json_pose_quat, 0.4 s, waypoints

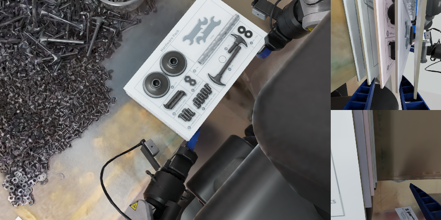R 175 -392 27, 14 -1 -99, 4 -100 2, 102. L 155 -32 43, 20 -92 -34, 1 -34 94, 39. Camera 152 99 1002, 12 -13 -99, -74 -67 0
{"right": {"position": [0.175, -0.392, 0.027], "rotation": [0.006, 0.997, 0.020, 0.070], "gripper": 0.102}, "left": {"position": [0.155, -0.032, 0.043], "rotation": [0.570, 0.815, 0.065, 0.080], "gripper": 0.039}}

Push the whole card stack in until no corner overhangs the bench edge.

{"right": {"position": [0.179, -0.394, 0.029], "rotation": [0.003, 0.995, 0.011, 0.098]}, "left": {"position": [0.158, -0.033, 0.045], "rotation": [0.570, 0.813, 0.067, 0.097], "gripper": 0.040}}
